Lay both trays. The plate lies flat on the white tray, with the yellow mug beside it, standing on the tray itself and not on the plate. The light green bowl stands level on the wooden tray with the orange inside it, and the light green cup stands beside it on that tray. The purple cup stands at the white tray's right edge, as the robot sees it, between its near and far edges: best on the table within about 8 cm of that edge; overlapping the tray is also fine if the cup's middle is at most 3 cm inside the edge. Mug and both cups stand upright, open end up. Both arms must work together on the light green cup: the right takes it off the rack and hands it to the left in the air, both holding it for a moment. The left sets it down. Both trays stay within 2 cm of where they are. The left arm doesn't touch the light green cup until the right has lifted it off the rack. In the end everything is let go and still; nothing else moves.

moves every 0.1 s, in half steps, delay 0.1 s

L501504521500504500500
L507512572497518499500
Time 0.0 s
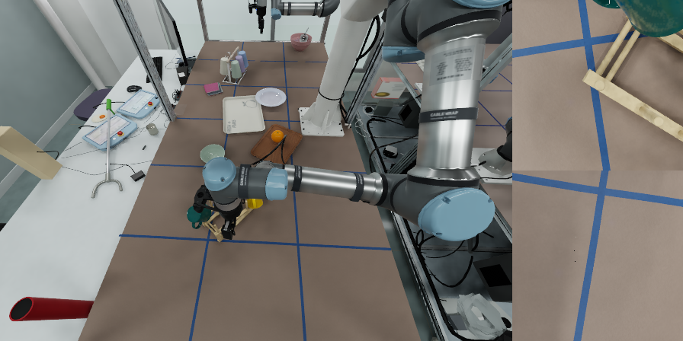C555 R506675718497600504487496599087 L481674314504600500520499598088

L519522650493536500500
L541530734492556498500
L539526706493548500500
L568526757496558501500
L558518694498544501500
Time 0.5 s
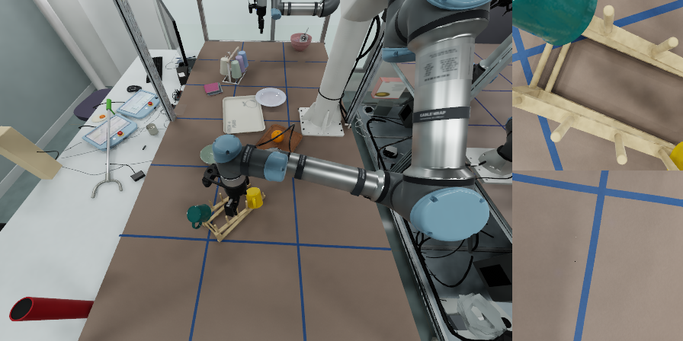C555 R506675718497600504487496599087 L484678339504600496540502592088

L586514733503552501500
L612506752507556503500
L596502705506546501500
L604494699508546502500
L590490656510536501500
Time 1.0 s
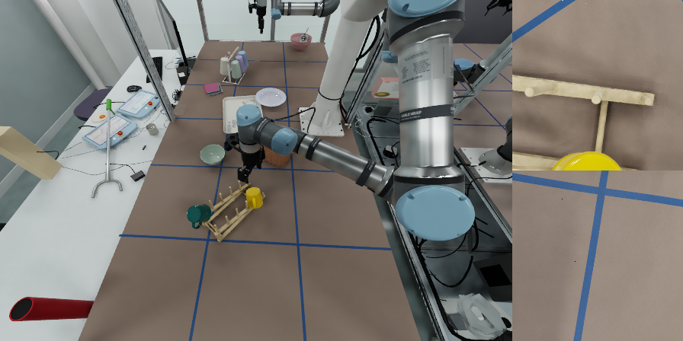C555 R506675718497600504487496599087 L498679373502600497562501578088

L565490610507524500500
L543492570506516501500
L525496538503508501500
L513498520
L507498510
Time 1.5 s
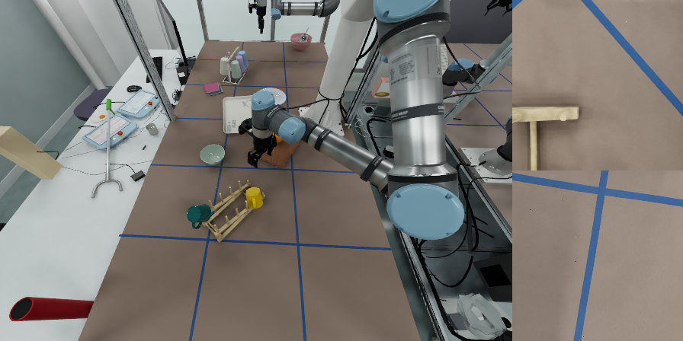C555 R506675718497600504487496599087 L505678386502600499570499571088

L503498505
hold
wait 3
L498508511500504500500
L497530550497514499500
L502562609494530499500
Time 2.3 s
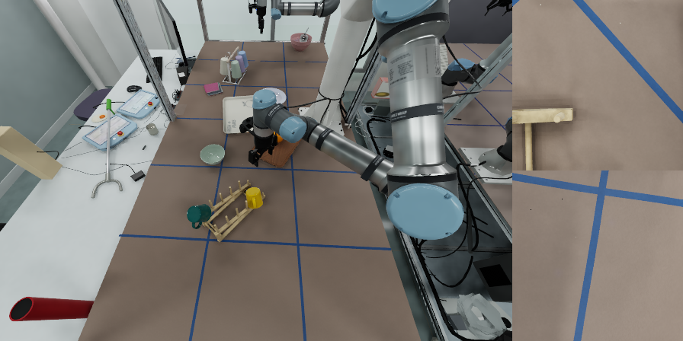C555 R506675718497600504487496599087 L506678387502600499571499571088

L513596678494546499500
L538624745494562499500
L539604709496552501500
L569610744498558501500
L559578681501542502500
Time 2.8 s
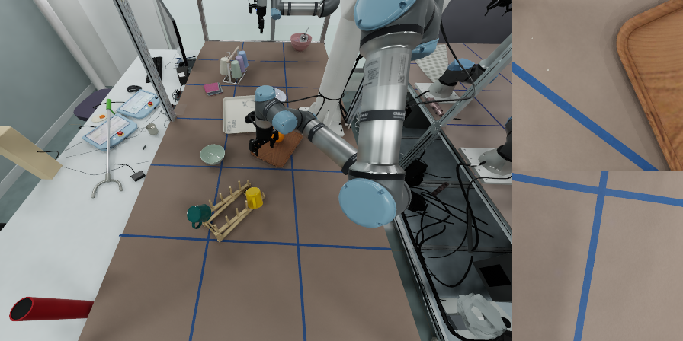C555 R506675718497600504487496599087 L509693415501600496586501551088

L590584714503546501500
L615580731506548501500
L599564688504538499500
L608556683506538501500
L590540644504528499500
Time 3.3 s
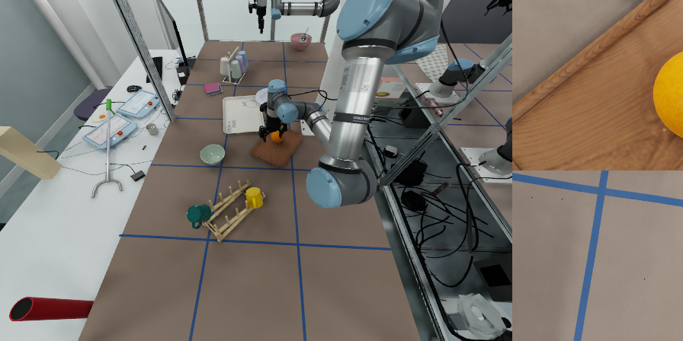C555 R506675718497600504487496599087 L523704446500600498595501530088

L567528602504520499500
L544518564503512501500
L525510534502508499500
L511506517
L505504508
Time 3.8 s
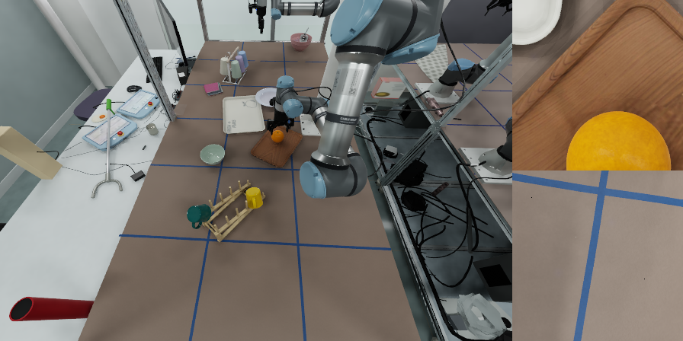C555 R506675718497600504487496599087 L531707458500600500598500522088

L502502503
hold
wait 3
L498506504
L495514508
L496520512
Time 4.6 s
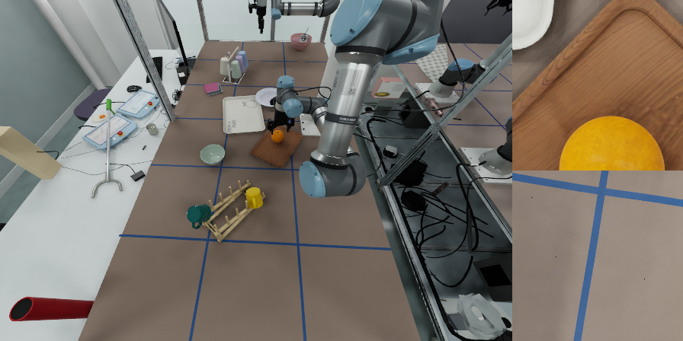C555 R506675718497600504487496599087 L531708459500600500598500521088

L494526516
L495528518
L493530519
L493530519
L493530519
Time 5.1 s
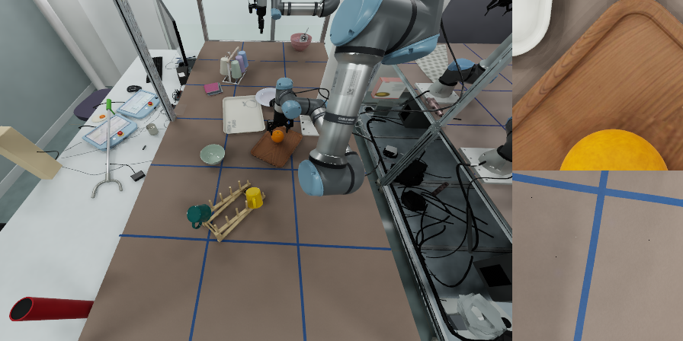C555 R506675718497600504487496599087 L530712461501600500598499521088

L493532519
L495532518
L495534518
L495534515
L495534515
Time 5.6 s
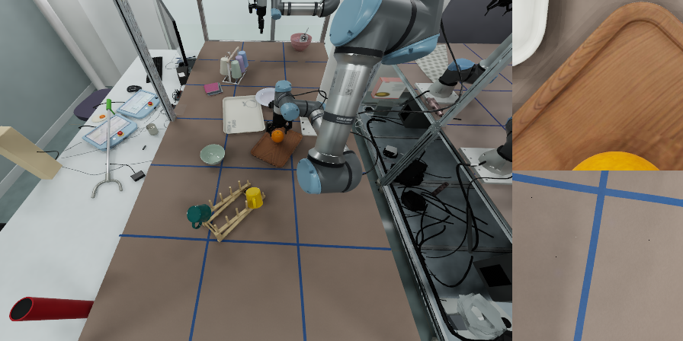C555 R506675718497600504487496599087 L530717464501600500598499521088

L496534512
L496534512
L496534512
L497526509
L497516507
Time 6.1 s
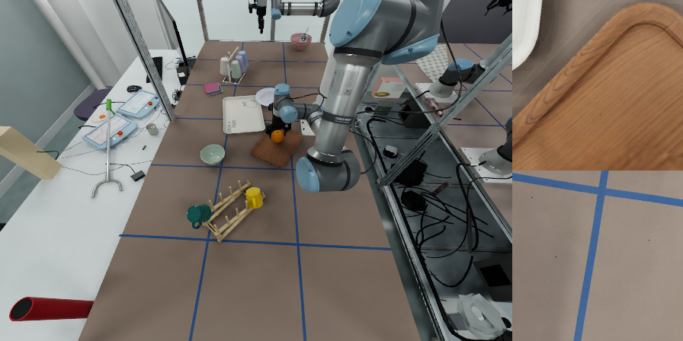C555 R506675718497600504487496599087 L529722465501600500598499521088

L498510504501498502460
L499504503501498502460
L499502503501498502460
hold
L500500500500500500460
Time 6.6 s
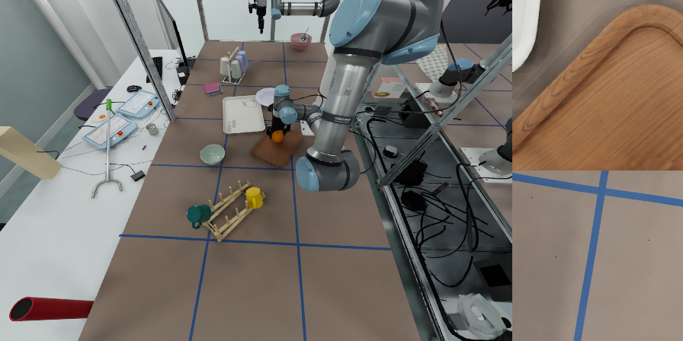C555 R506675718497600504487496599087 L529723466500600500598500521072

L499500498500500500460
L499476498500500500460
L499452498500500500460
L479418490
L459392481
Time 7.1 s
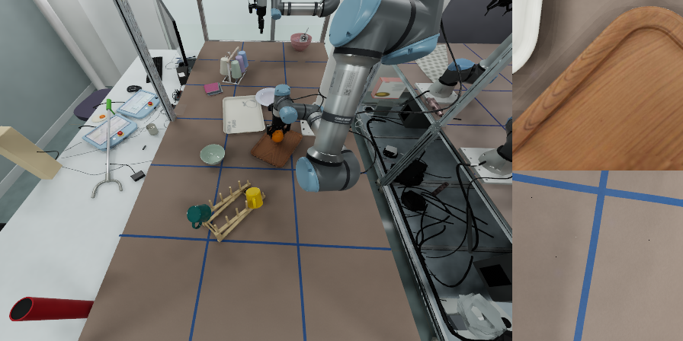C555 R506675718497600504487496599087 L529720466500600500598500521072

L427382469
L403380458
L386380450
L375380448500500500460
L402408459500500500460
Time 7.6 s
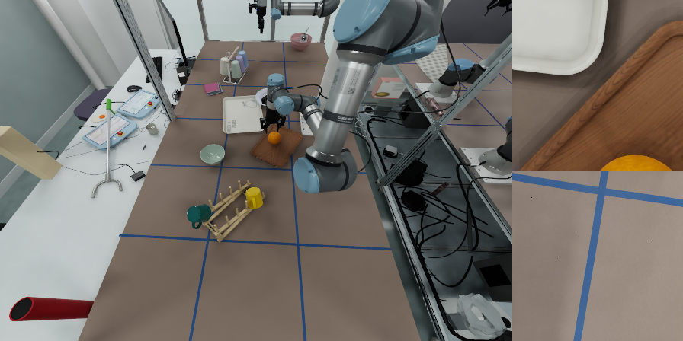C555 R506675718497600504487496599087 L516704460500600500598500522061

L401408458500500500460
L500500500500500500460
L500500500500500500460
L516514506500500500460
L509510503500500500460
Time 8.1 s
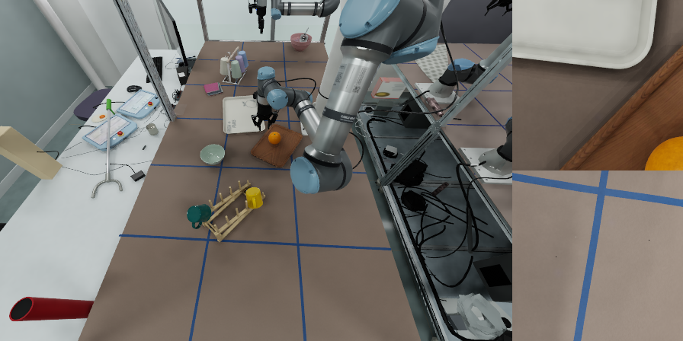C555 R506675718497600504487496599087 L509697457500600500598500522032

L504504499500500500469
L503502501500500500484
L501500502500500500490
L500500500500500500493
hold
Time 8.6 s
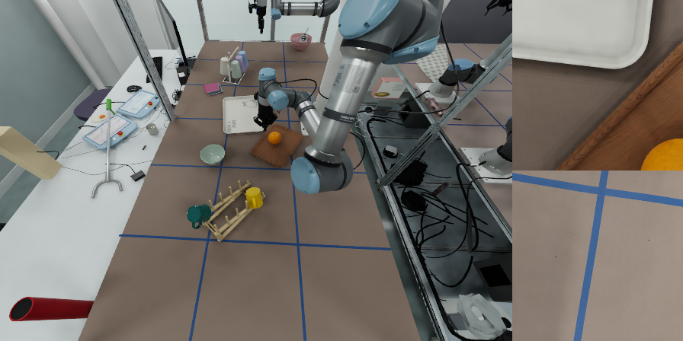C555 R506675718497600504487496599087 L510698457500600500598500522001

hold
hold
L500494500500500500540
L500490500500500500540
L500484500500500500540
